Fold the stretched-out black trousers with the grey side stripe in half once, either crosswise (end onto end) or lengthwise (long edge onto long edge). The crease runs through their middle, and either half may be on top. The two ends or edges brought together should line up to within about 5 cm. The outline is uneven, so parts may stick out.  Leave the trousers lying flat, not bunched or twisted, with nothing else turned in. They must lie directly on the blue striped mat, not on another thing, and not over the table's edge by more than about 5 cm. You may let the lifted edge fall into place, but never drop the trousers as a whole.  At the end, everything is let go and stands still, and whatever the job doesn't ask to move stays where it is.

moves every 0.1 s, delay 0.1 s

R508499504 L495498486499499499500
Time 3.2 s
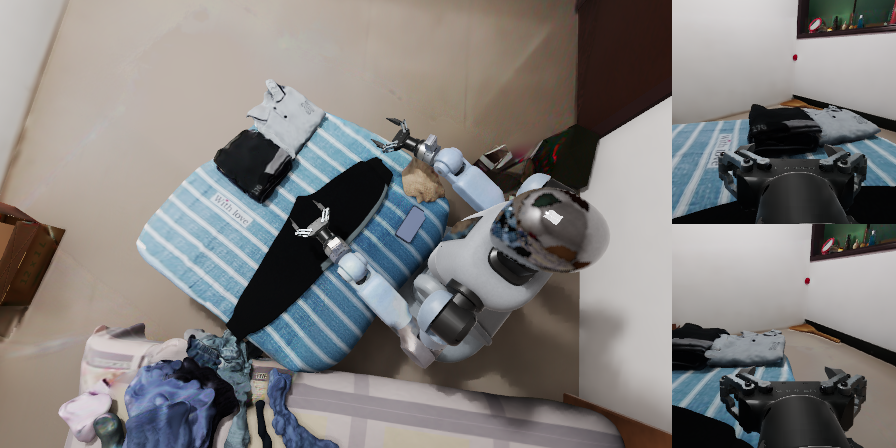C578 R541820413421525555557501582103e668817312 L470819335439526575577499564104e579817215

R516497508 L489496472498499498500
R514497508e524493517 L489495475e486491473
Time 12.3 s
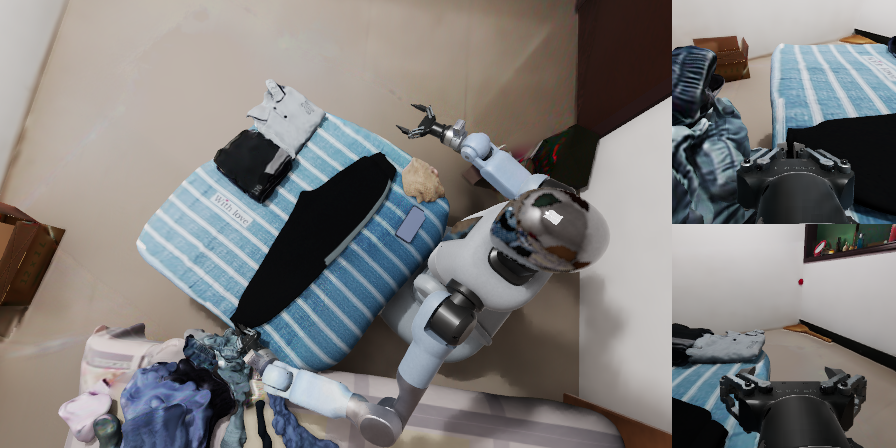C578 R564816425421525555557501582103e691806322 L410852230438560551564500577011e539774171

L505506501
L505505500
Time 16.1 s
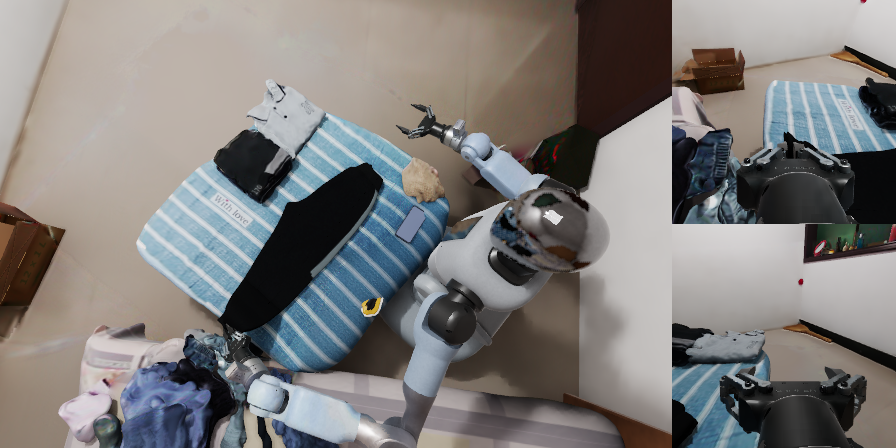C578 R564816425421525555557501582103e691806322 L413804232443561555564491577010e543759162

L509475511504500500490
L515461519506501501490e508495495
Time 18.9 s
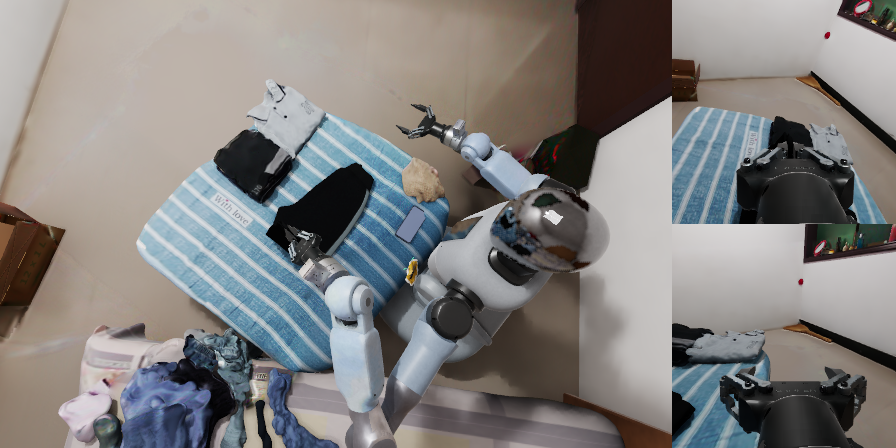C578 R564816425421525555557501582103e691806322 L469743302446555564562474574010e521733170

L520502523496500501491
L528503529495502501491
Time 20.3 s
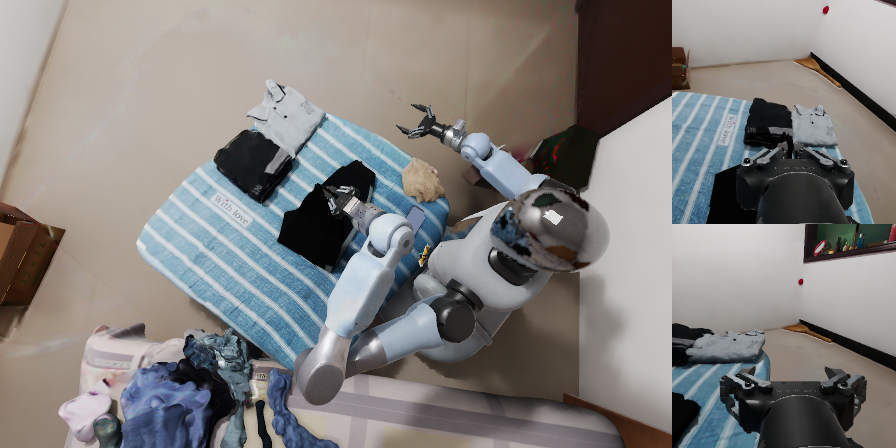C578 R564816425421525555557501582103e691806322 L494752332447563557561481577010e490721213

L512517514497500498491e497484521
L512519513e500481518
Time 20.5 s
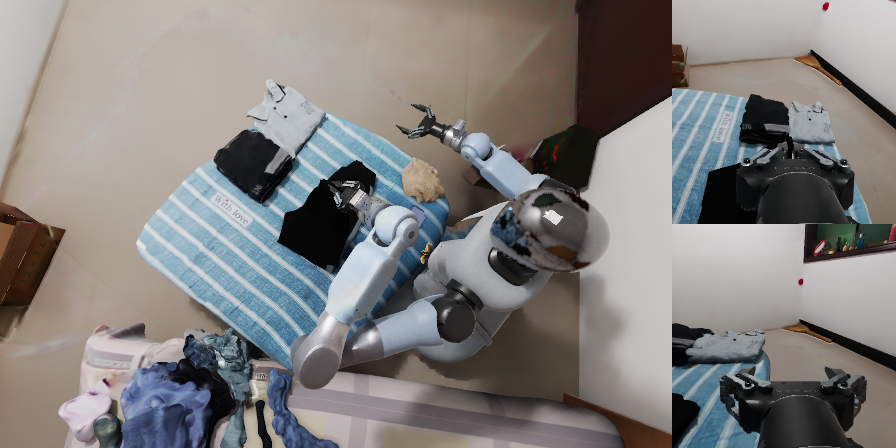C578 R564816425421525555557501582103e691806322 L499757337449565556561482577010e489717220

L512522516
L517527519
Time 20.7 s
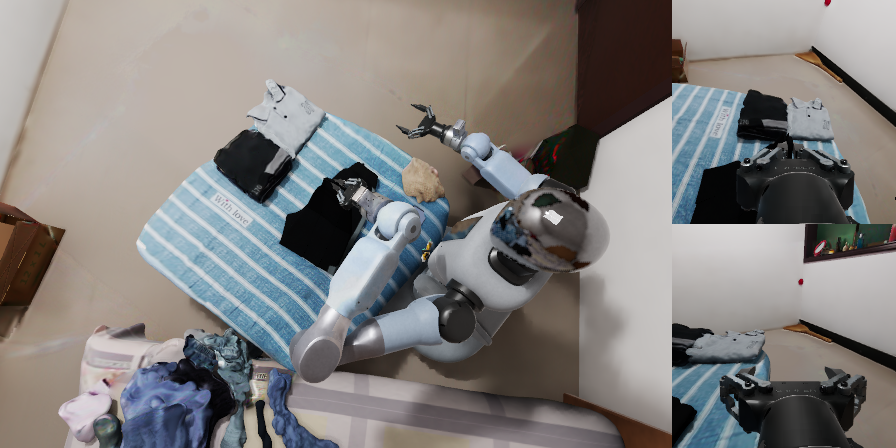C578 R564816425421525555557501582103e691806322 L500759339448565556560481578010e488715224

L511520512e501485522
L511521512e503480522
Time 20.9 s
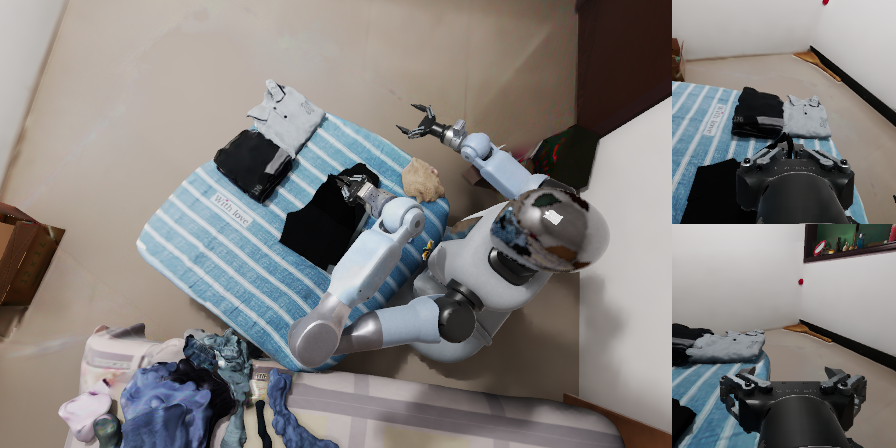C578 R564816425421525555557501582103e691806322 L504765343449565556561481577010e488712231

L511523515499499501491
L515529518
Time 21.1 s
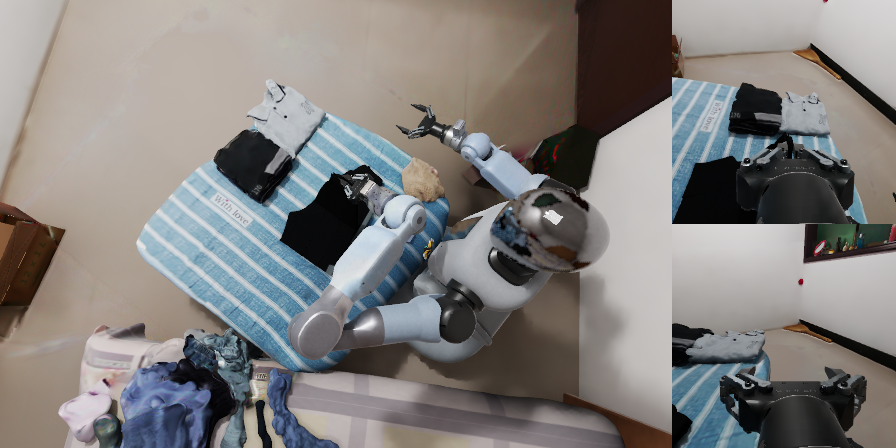C578 R564816425421525555557501582103e691806322 L506768346448565555560481578010e488710235

L509521512e505486525
L509522511499499500491e507482525
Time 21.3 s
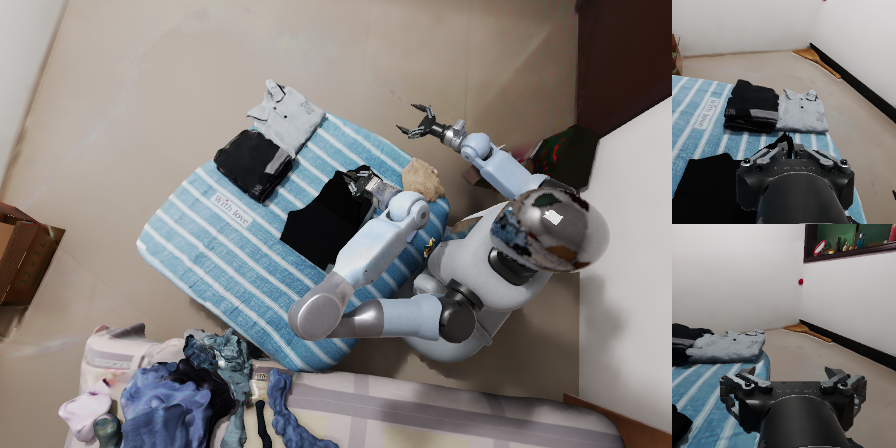C578 R564816425421525555557501582103e691806322 L509773349448565555560482578010e488709243

L509523514
L513530517
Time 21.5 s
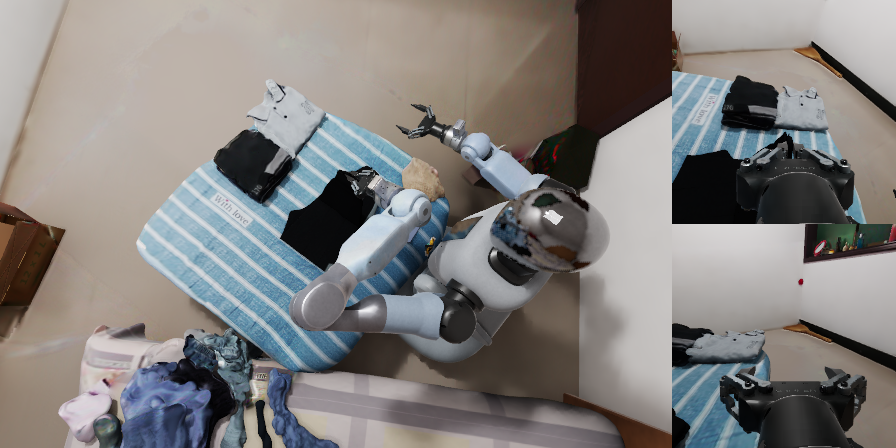C578 R564816425421525555557501582103e691806322 L512778352447565555559482579010e490706251

L508522510e507493524
L508522510e509490526
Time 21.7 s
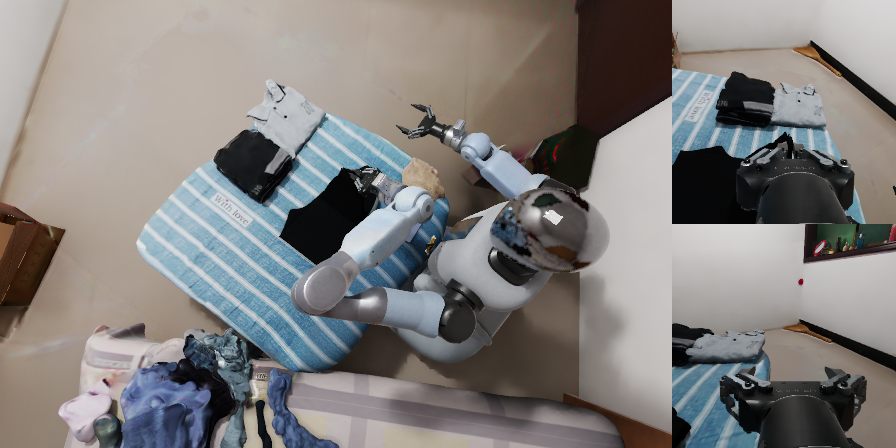C578 R564816425421525555557501582103e691806322 L514782355447565555559482579010e491705256

L510523515
L513529518500499500491
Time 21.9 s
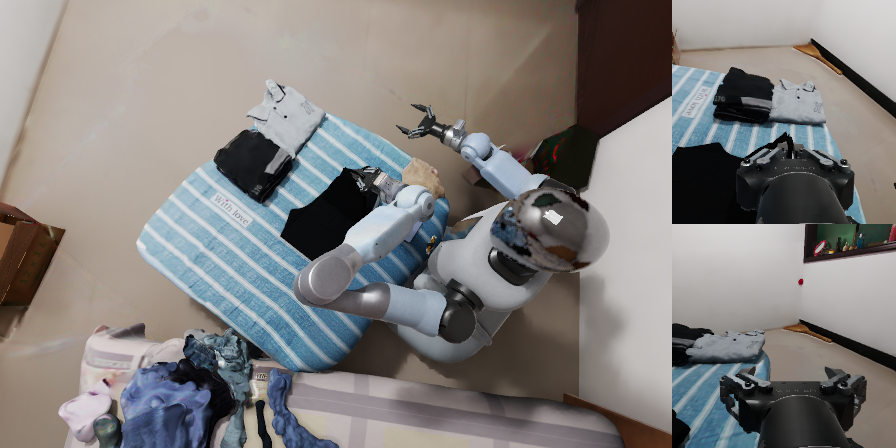C578 R564816425421525555557501582103e691806322 L516788358447565554559482579010e493704264

L508521511
L508522511
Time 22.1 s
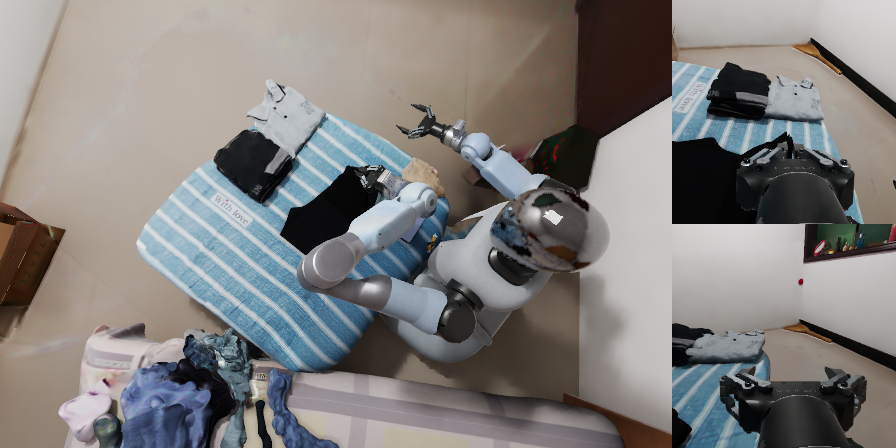C578 R564816425421525555557501582103e691806322 L519792361447565554558482579010e494706270

L511526515e511508532
L514531517e513513535
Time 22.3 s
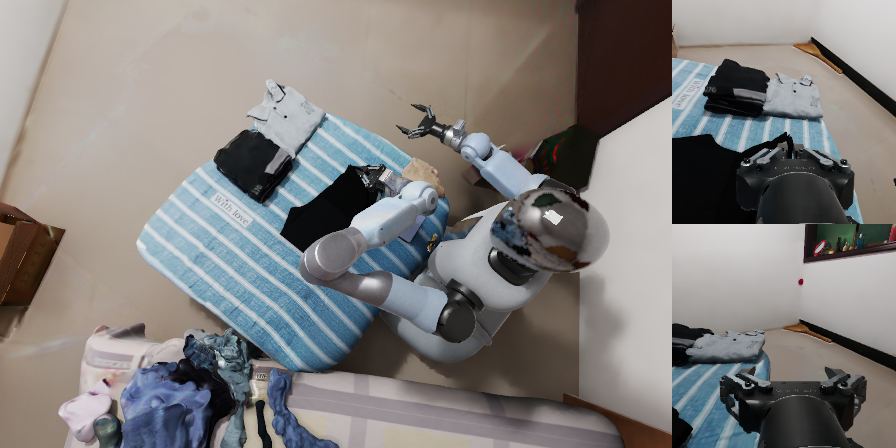C578 R564816425421525555557501582103e691806322 L520795363447565554558481579010e496708274

L508520511
L508521511500500499491
